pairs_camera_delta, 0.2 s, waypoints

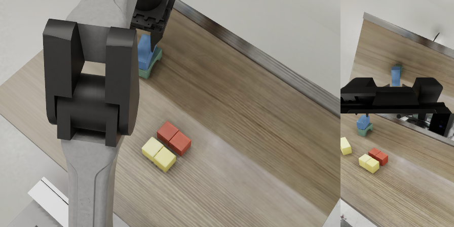R -51 -128 797, 3 32 95, 95 27 -12, 37. Camera 750, 0 -43 -90

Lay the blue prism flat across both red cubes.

position x=+1 y=+2 z=+22 rotation rx=-0.3 ry=+0.0 rz=+0.1 grip=+11
